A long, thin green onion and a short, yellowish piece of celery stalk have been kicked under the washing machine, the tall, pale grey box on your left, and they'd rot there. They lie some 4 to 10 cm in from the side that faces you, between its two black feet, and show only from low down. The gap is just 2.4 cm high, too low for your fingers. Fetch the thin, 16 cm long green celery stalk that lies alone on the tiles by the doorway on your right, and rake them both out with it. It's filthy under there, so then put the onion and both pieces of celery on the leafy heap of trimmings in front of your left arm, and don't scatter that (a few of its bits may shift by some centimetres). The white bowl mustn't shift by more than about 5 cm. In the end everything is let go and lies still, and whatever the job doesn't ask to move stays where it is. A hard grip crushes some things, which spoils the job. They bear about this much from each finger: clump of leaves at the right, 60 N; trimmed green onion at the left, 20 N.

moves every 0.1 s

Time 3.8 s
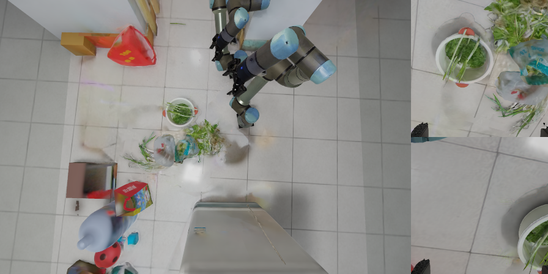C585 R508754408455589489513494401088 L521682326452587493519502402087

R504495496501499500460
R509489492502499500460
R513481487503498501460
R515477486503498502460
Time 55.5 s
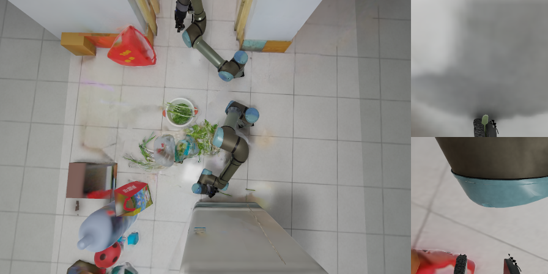C585 R446780475468594488537501407032 L526859158556579475542499591003

L504497514500486500498
L503497515499486500498
L504496515500487500498
L502479519500495500498
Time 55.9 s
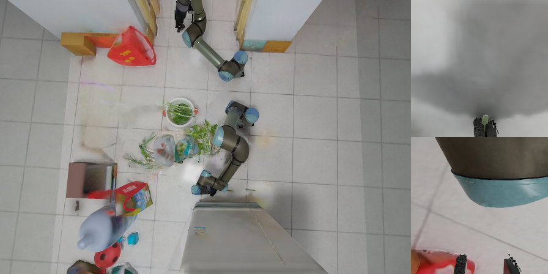C585 R446780475468594488537501407032 L528858164560578484526499596003

L502461524500503500498
L502453538499514500498
L501458547500520500498
L501462553500523500498
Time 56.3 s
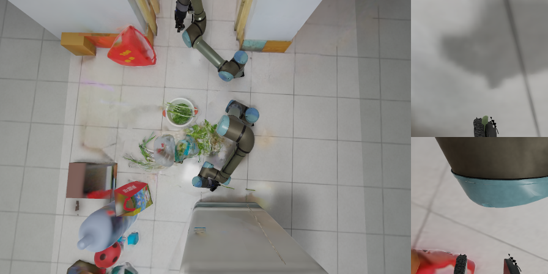C585 R446780475468594488537501407032 L528843177556579474542500591003

L501462553500523500498
L502467547500520500498
L501471541500518500498
L500484523500510500498
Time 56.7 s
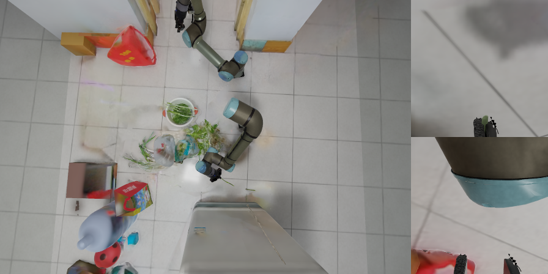C585 R446780475468594488537501407032 L529832193548579462562500578003

L500493511500505500498
hold
hold
L500501499
L501504498499502500498
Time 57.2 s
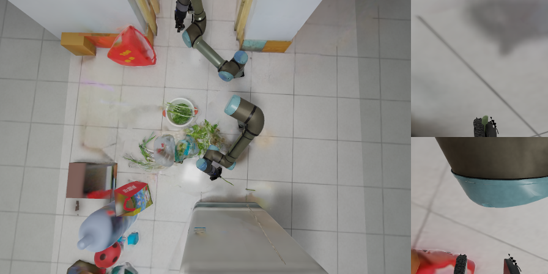C585 R446780475468594488537501407032 L529831194547578460564500576003

L502508496498505500498
L504512495498508500498
L506514493497510499498
L507515494496512499498
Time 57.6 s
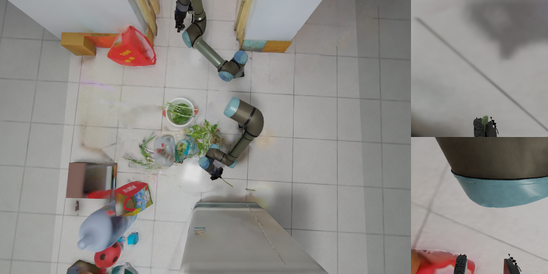C585 R446780475468594488537501407032 L530835192543577453572502570003

L509514495495513498498
L511512498495514497498
L513509500495514495498
L514506502494514495498
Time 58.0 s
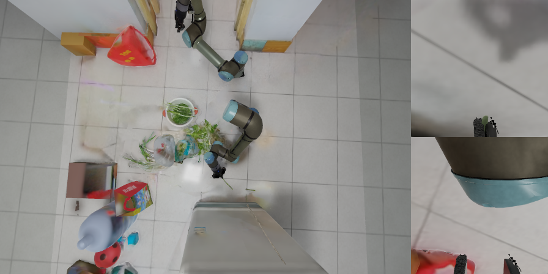C585 R446780475468594488537501407032 L534839191537572442582504558003

L514503504494512494498
L514500506493511494498
L513498508494510494498
L512497508495508495498
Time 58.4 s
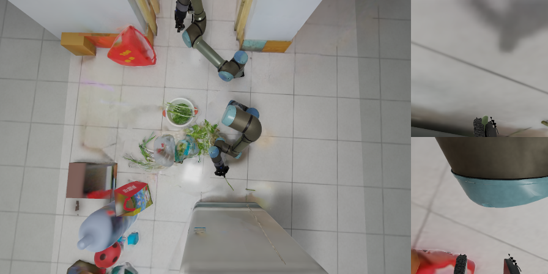C585 R446780475468594488537501407032 L539838193533564430590502544003

L509497506497506496498
L506498504498503497498
L503499502
hold
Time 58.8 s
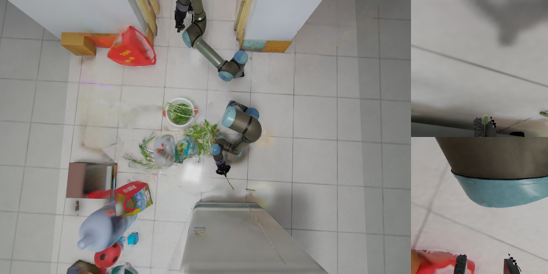C585 R446780475468594488537501407032 L541838195532561427592500540003

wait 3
L500502500500501501498
L502506498500502501498
L504511496500504502498
L507515494499505502498
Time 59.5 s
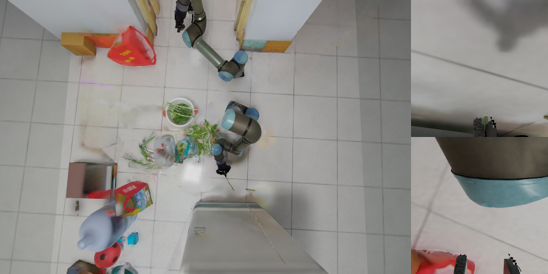C585 R446780475468594488537501407032 L541839194529561427593501538003

L509518493499507503498
L511519493498508503498
L512518493497510502498
L512515495495511502498
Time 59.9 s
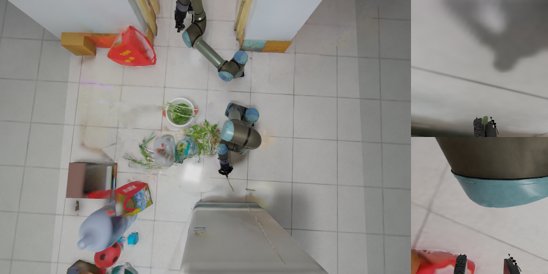C585 R446780475468594488537501407032 L545846192520560423596505528003

L512511497494512501498
L512507500493512500498
L511503502492512499498
L510499504492512498498
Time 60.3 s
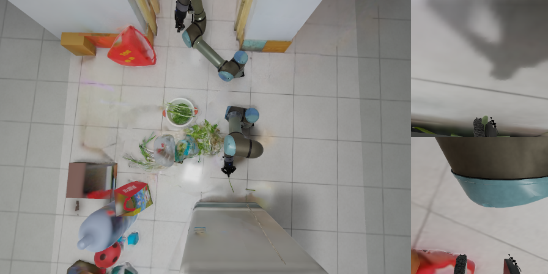C585 R446780475468594488537501407032 L549849192506552415599507511003

L509495506491511497498
L508492507491510496498
L506491508492509496498
L505491507493507496498
